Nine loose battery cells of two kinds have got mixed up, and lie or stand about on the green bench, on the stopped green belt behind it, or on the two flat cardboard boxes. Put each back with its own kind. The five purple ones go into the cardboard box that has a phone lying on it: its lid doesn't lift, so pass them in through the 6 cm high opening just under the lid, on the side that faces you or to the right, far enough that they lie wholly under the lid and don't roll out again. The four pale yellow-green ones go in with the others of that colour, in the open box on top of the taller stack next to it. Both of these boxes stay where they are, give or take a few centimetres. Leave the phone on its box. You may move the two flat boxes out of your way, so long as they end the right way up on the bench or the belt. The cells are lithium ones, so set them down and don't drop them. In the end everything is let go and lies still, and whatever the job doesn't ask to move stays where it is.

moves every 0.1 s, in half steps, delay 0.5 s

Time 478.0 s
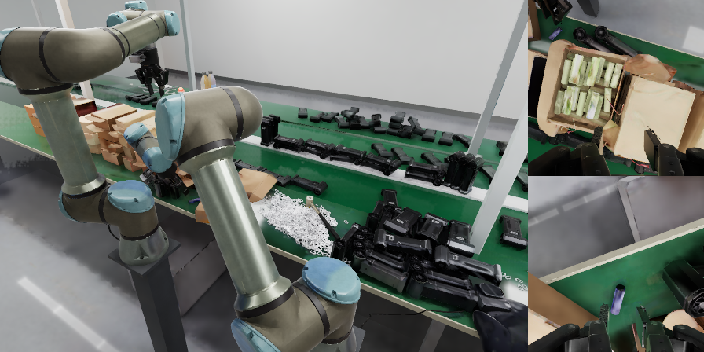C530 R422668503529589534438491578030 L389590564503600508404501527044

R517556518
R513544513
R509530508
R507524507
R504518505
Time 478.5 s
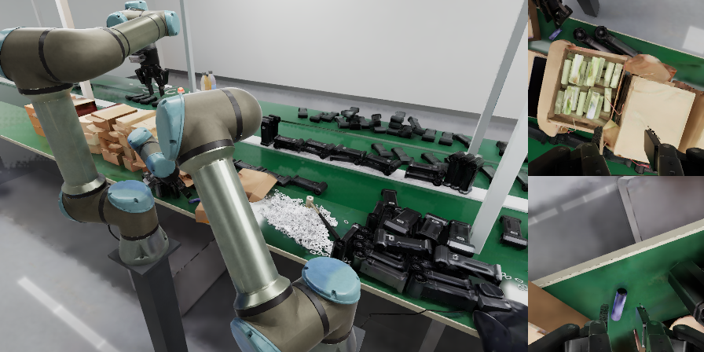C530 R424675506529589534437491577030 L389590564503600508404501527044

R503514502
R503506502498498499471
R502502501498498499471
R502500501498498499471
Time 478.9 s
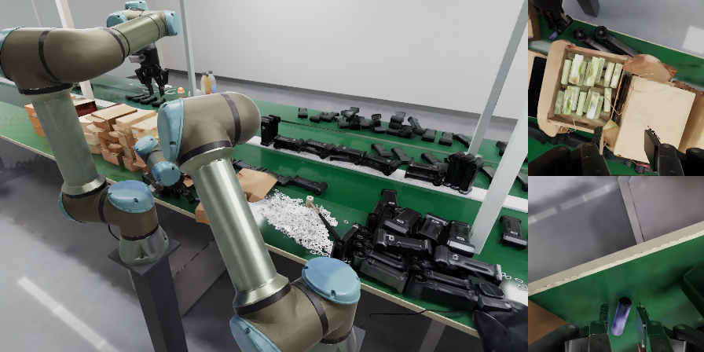C530 R426681508529589534437491577030 L389590564503600508404501527044

R499500502500500500485
R500500500500500500488
R500500500500500500488
R502480501500500500488
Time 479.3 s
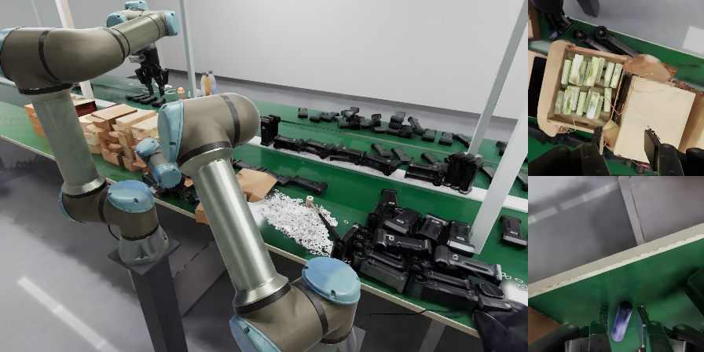C530 R426682508529590534436492577014 L389590564503600508404501527044

R500460500
R505432496504494500490
R510420492507486500490
R525414478514464499490
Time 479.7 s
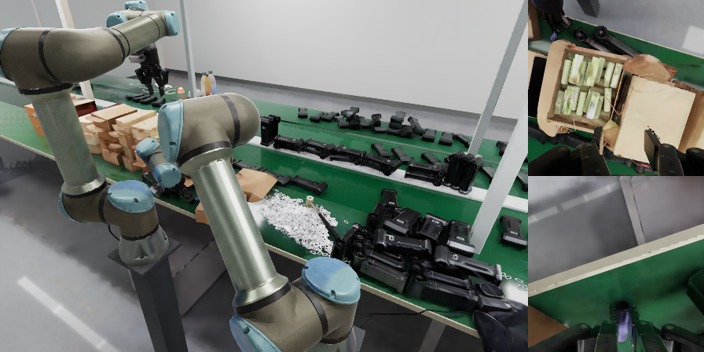C530 R426682508529590534436492577013 L389590564503600508404501527044

R536416468520450498490
R552426473527436498490
R560434487527434498490
R572458514527432498490
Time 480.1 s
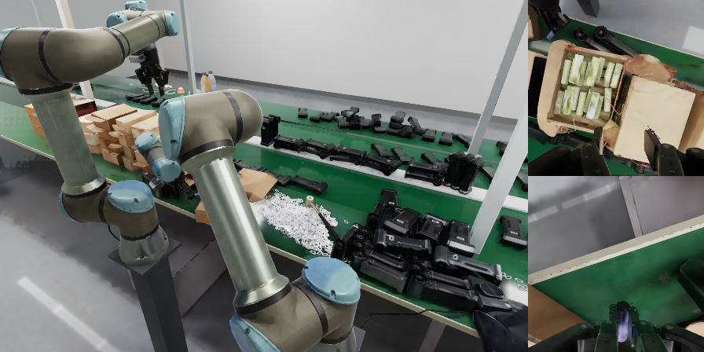C530 R427673507528589537434490574013 L389590564503600508404501527044

R577472531527432498490
R586488551529432499490
R587492556529432499490
R592496561529432499490
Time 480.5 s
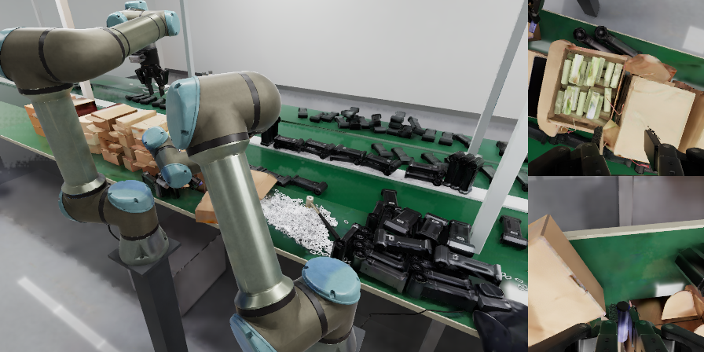C530 R436658503509581559410482539013 L389590564503600508404501527044

R590500560527432498490
R589500562527432498490
R586500562527434498490
R574500562527434498490
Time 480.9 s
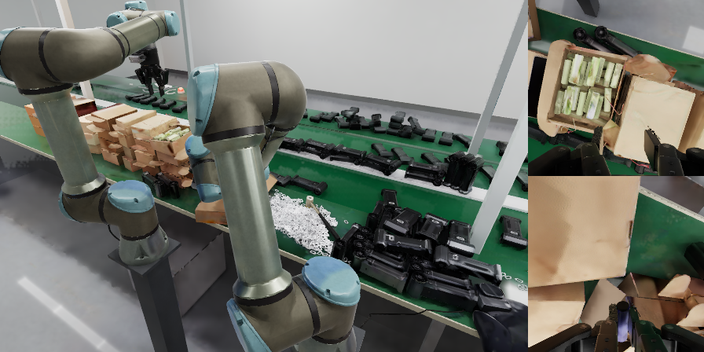C530 R452655512481569570402479493013 L389590564503600508404501527044

R564498563527436498490
R529502567525440497490
R501504571524446499490
R480504558517458499490
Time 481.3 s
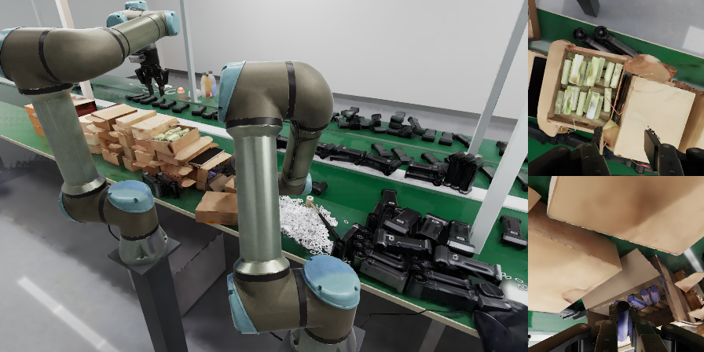C530 R466656522455559567412484455013 L389590564503600508404501527044

R484502544512470500490
R492502521506486499490
R498502511503494499490
hold
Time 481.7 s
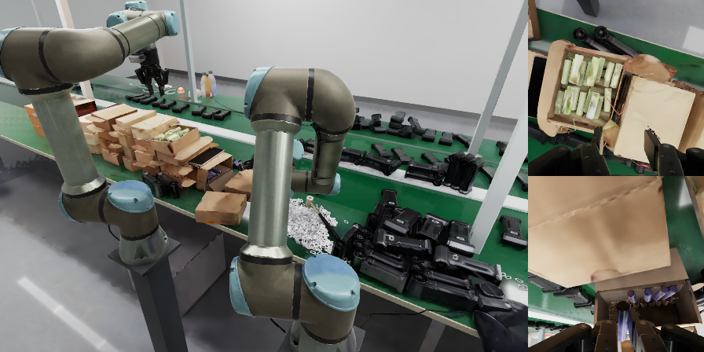C530 R472656534432549554436495423013 L389590564503600508404501527044

hold
hold
hold
R491514506
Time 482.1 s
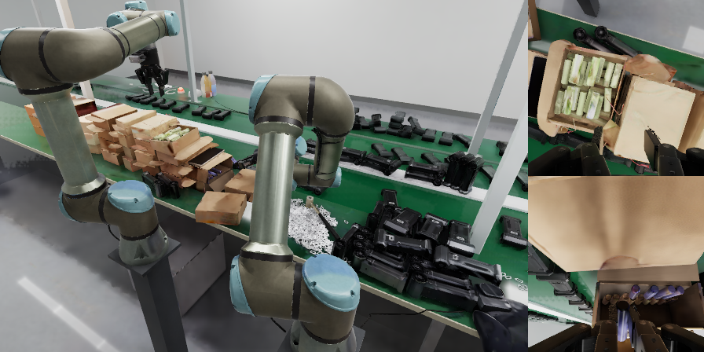C530 R470656539425547547447500415013 L389590564503600508404501527044

R481530512498500496490
R465540518
R461538521496500495490
R450528528
R444520534
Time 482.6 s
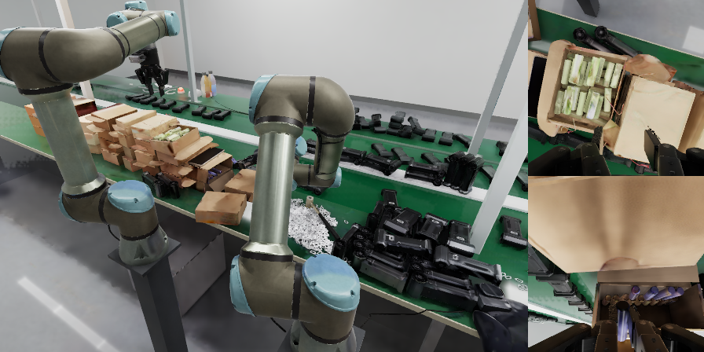C530 R470657540425547547447500415013 L389590564503600508404501527044

R441512534
R448512531
R457510520
R463510515
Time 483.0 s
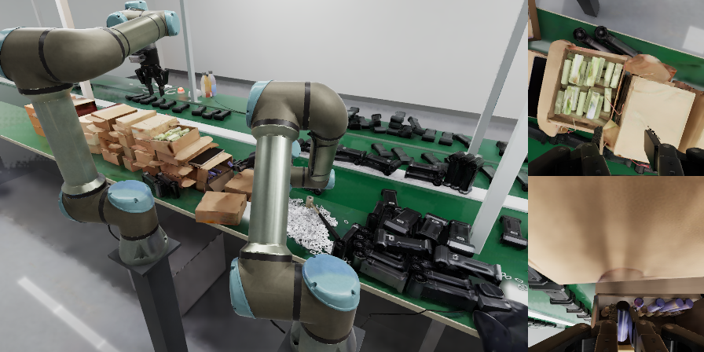C530 R462663544426550546447500415013 L389590564503600508404501527044

R473506502
R478502498
R487500494500500500514
R491502495500500500510
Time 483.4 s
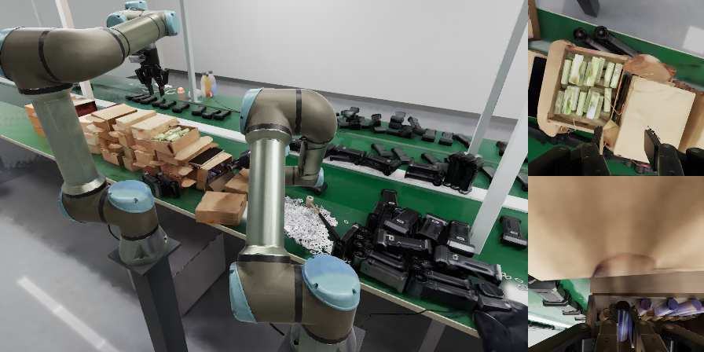C530 R453665550426550546447499415013 L389590564503600508404501527044

R495502497500500500510
R498502496
hold
hold
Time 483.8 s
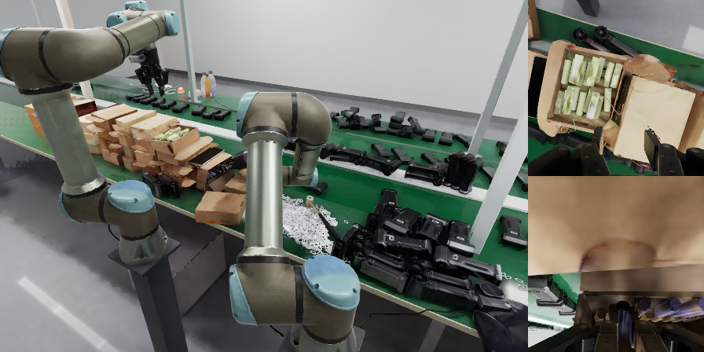C530 R450665550426550546447500415013 L389590564503600508404501527044

hold
hold
R518492485
R539486475
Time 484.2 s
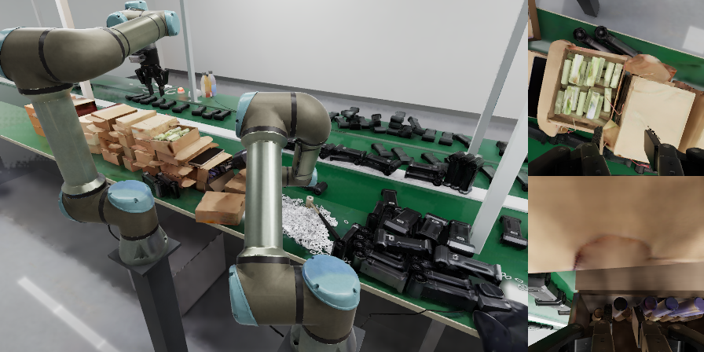C530 R450666549426550546447500415023 L389590564503600508404501527044

R567462459
R577444456
R575410455501500498514
R564390462501500498514
R546394472500500500521
R534416479500500500511
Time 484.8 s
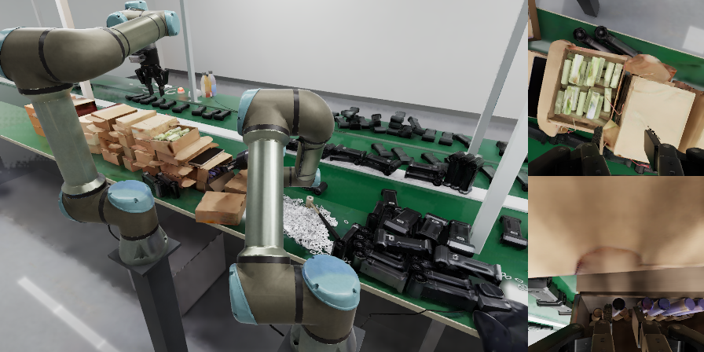C530 R458662544426550546447499415023 L389590564503600508404501527044

R518458490500500500508
R509480496
hold
hold
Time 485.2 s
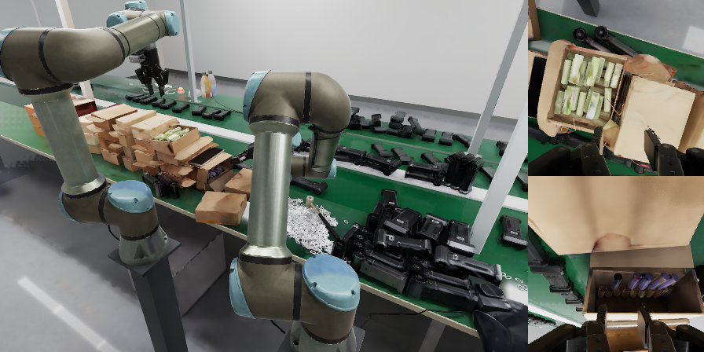C530 R468646538427550546447500415037 L389590564503600508404501527044

hold
hold
hold
hold
